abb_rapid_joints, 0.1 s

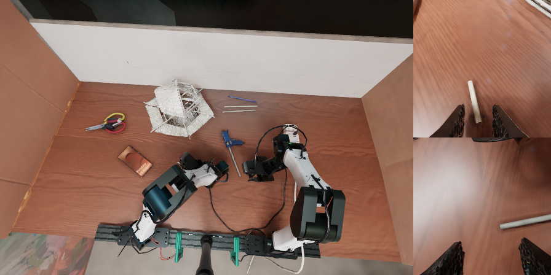R joints -1 103 65 -64 -35 -110, 269 -163 86, -15 57 -81, 97 25 -1, 45. L joints -48 123 66 -47 -55 -107, 310 130 20, 50 67 -55, 80 -60 0, 20. Camera 66 9 914, 40 3 -92, 7 -100 0
T_ROB_R: MoveAbsJ [-1.0,102.8,64.9,-63.8,-34.9,-109.9], vmax, fine, tool0;
T_ROB_R: g_MoveTo 44.8;
T_ROB_L: MoveAbsJ [-47.5,122.6,65.8,-46.7,-55.3,-106.7], vmax, fine, tool0;
T_ROB_L: g_MoveTo 19.7;

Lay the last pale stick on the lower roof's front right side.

T_ROB_R: g_MoveTo 45.8;
T_ROB_L: MoveAbsJ [-46.6,123.9,65.8,-45.6,-55.3,-106.0], vmax, fine, tool0;
T_ROB_L: g_MoveTo 20.1;
